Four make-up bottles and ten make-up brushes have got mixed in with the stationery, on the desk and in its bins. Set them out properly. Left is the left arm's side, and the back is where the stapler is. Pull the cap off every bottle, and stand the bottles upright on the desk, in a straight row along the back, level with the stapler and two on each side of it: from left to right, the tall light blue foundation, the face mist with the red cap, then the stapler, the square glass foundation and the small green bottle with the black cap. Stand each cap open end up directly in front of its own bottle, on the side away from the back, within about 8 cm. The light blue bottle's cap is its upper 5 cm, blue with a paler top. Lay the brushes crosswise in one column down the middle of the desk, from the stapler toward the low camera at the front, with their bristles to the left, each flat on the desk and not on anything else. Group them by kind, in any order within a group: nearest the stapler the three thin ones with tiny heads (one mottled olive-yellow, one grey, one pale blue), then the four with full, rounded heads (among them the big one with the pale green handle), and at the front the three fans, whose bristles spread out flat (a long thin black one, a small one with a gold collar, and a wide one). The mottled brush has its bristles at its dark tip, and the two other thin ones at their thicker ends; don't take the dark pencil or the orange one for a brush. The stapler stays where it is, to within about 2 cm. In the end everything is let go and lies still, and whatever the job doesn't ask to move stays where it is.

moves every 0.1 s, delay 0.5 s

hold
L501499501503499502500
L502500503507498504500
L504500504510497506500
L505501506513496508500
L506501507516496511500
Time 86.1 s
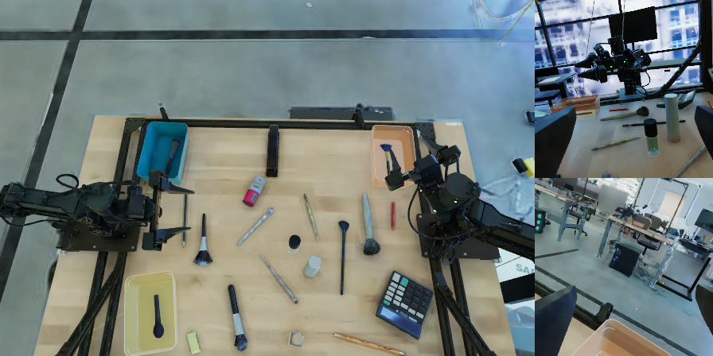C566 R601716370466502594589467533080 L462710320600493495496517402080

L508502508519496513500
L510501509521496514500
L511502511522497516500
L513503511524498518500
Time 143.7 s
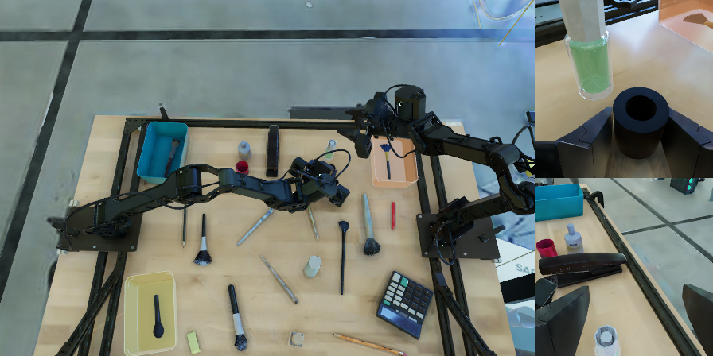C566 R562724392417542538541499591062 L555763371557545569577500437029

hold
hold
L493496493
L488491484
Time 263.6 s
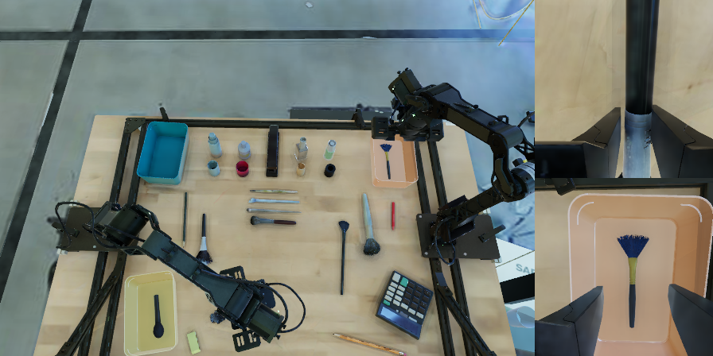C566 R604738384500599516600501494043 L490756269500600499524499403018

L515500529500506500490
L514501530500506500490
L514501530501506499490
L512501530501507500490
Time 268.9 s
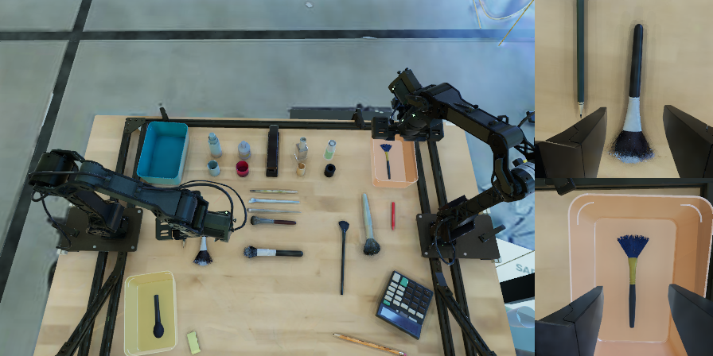C566 R604738384500599516600501494043 L461748318500599515600499507037

L501514500
L500529501500501500500
L500535500500502500500
L501531500501503500500
L500523500
L501514500
L500509500
L500505500500500500463
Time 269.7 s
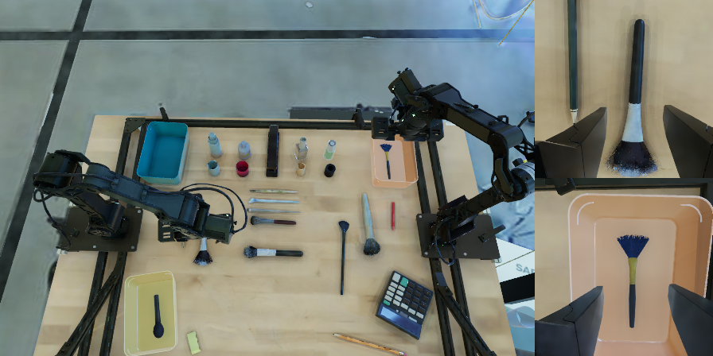C566 R604738384500599516600501494043 L461755318501599515600498506037

L499502501500500500463
L500501501500500500476
L501500500500500500491
L500500499500500500491
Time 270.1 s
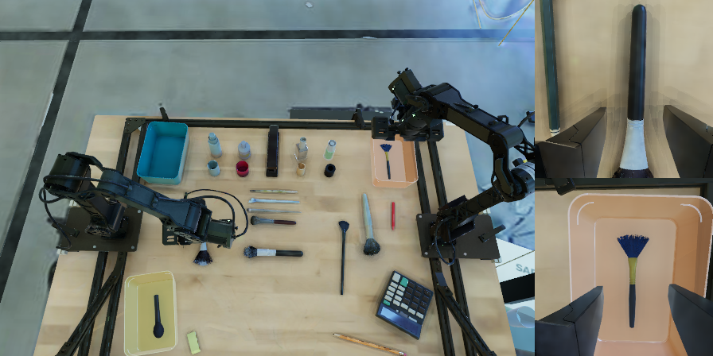C566 R604738384500599516600501494043 L461763318501599516600498504037

L500500500500500500491
L499485500
L499470500
L500477500
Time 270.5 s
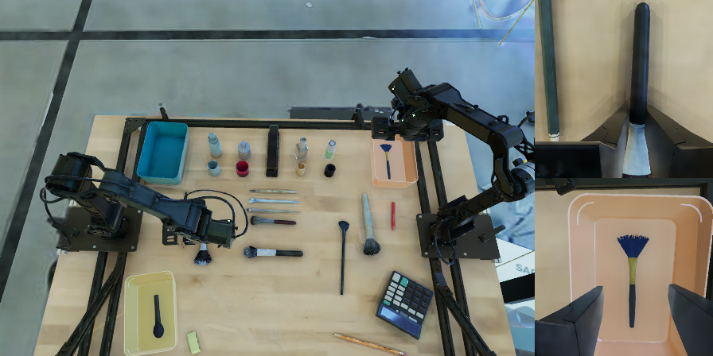C566 R604738384500599516600501494043 L461764318501599516600498504011

L500493500
hold
hold
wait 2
L512497494499508501491
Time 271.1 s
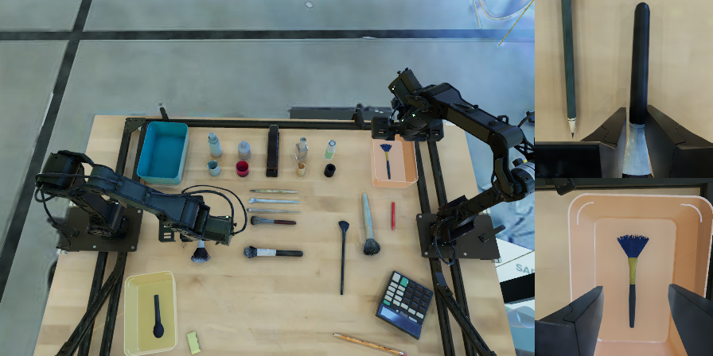C566 R604738384500599516600501494043 L461757318501599516600499504011

L523494487499516501491
L531491483499520500491
L530493483499520500491
L529493482499520500491
L528494481499520500491
L528494480499520500491
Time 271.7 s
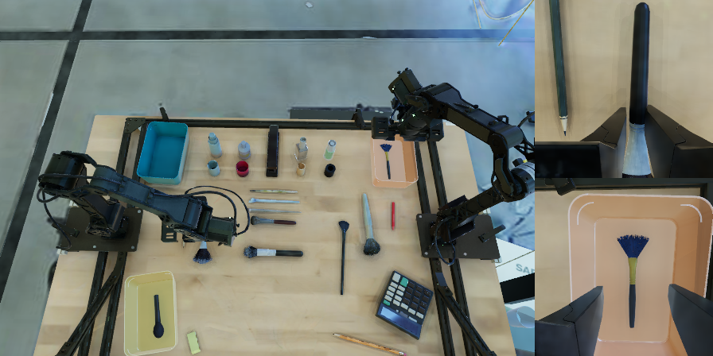C566 R604738384500599516600501494043 L464756317501599515600499498011

L526495480499520500491
L526495480500519499491
L526496478500519499491
L525496478500519500491
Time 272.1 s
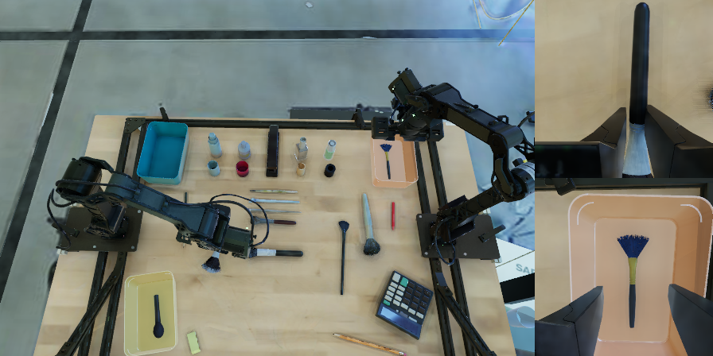C566 R604738384500599516600501494043 L475753310505599513595499470011

L524497478500520500491
L522498477500520500491
L521498476499520499491
L520499475500520499491
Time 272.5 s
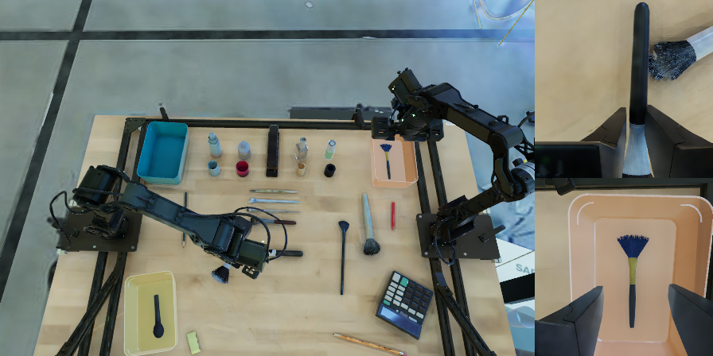C566 R604738384500599516600501494043 L485752301508599510584499445011

L520499476500520499491
L519500476500520499491
L518500475500519499491
L516501474501519499491
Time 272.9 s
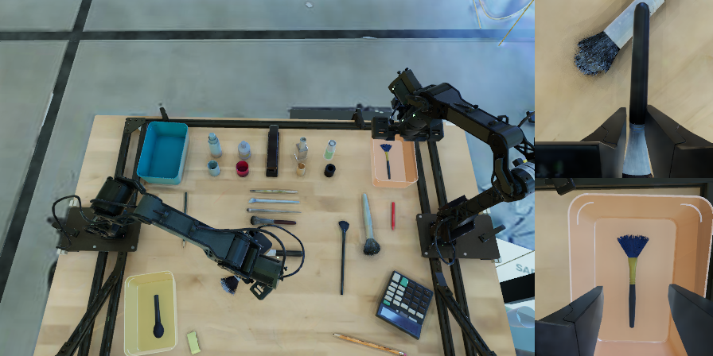C566 R604738384500599516600501494043 L493751293510599507566499425011

L515501474501520499491
L514502474501520499491
L514502475500520498491
L513506475500519498491
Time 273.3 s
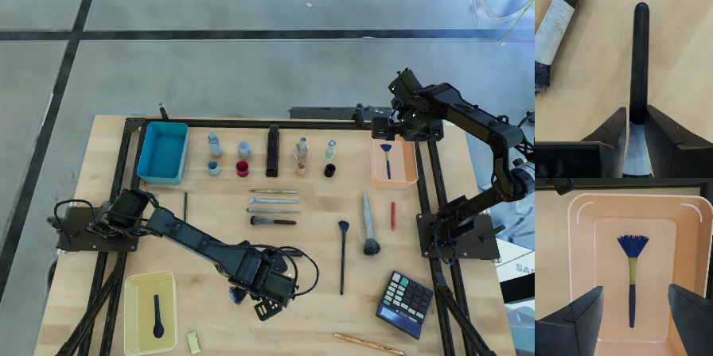C566 R604738384500599516600501494043 L501752283512599503543498410011

L512509474501519498491
L507520483501512499491
L503524492500505500491
L501521499
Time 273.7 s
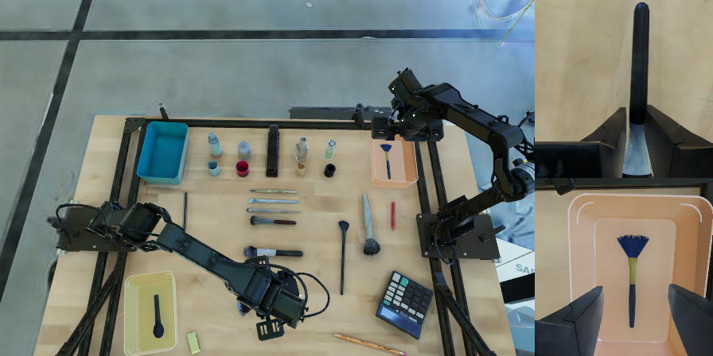C566 R604738384500599516600501494043 L506753273514599501516498401011

L501512500
L500507498
L500504499500500499514
L500502499500500499512
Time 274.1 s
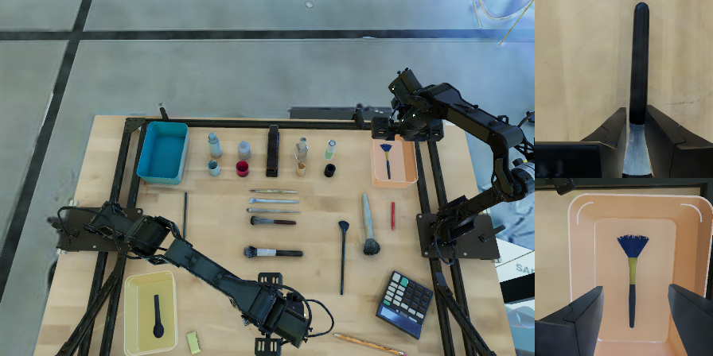C566 R604738384500599516600501494043 L509759265515599498495499400011

L500500500500500500509
hold
hold
hold
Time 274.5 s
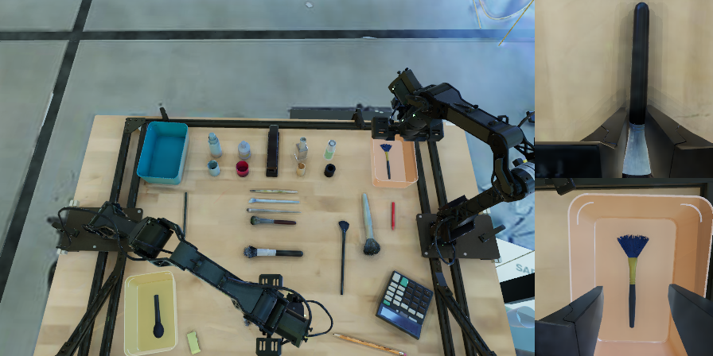C566 R604738384500599516600501494043 L510764265515599498495499400012

L501493500
L500486500
L500480500
L500479500
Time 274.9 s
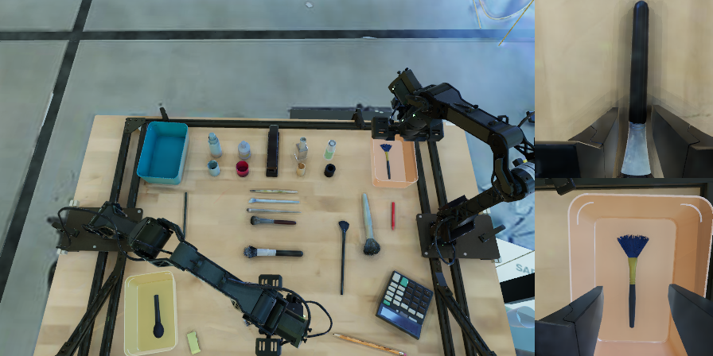C566 R604738384500599516600501494043 L509764265515599498495499400021

L500487500
L500495500
hold
hold
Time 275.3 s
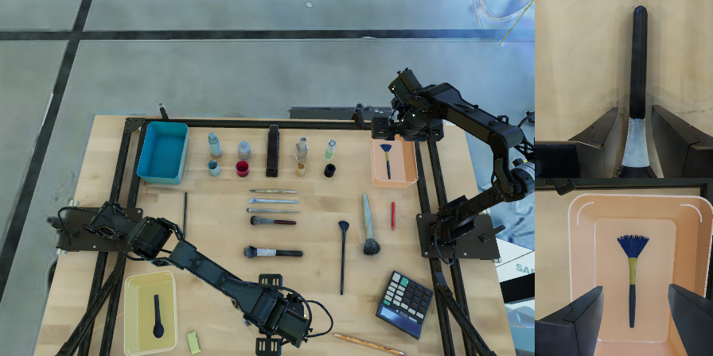C566 R604738384500599516600501494043 L509761265515599498495499400021

hold
hold
L496498497500503500500
L482492490500510501500
